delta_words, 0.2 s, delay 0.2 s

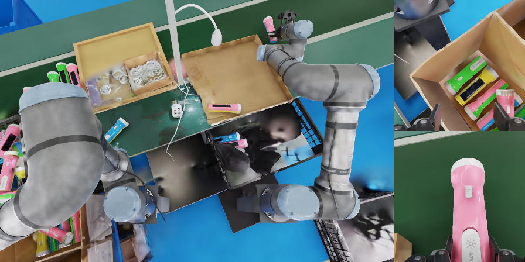R 439 907 948, -12 74 66, 99 6 12, 42. L -595 785 -41, 34 94 -2, -34 10 -94, 64. Camera 954, -1 94 35, 100 1 0

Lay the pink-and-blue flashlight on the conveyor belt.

R right 4 down 7 away 3 tipaway 0 close 40 L right 0 close 1
